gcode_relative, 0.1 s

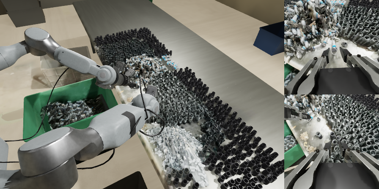R 748 26 61, 42 50 -76, 77 -64 0, 26. L 735 227 34, 60 30 -74, 45 -90 0, 32. Camera 447 -501 765, 29 63 -72, 91 -42 0

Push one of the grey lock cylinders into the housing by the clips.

T1 G91 G1 X0.0 Y0.0 Z0.0 A0.0 B0.0 C0.0 S26.0
T2 G91 G1 X1.7 Y1.2 Z-4.4 A0.0 B0.0 C0.0 S32.3
